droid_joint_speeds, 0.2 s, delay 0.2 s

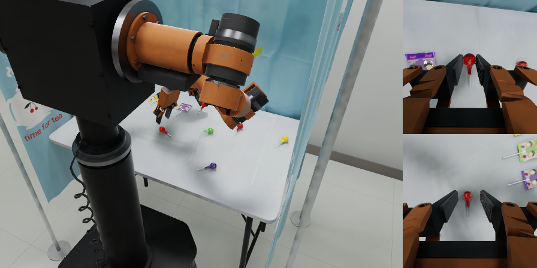R joints 144 -96 -143 -64 46 83 -24, 421 62 73, 10 33 -94, 96 -26 1, 43. L joints -127 -116 131 -39 -6 60 -43, 622 -33 59, 28 -26 -92, -10 -96 24, 24. Camera -544 -562 902, 71 33 -63, 43 -90 1

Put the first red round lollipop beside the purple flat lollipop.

[0.00, 0.00, 0.00, 0.00, 0.00, 0.00, 0.00, 0.37, -0.05, 0.00, 0.16, 0.20, -0.15, -0.17, -0.03, 0.81]
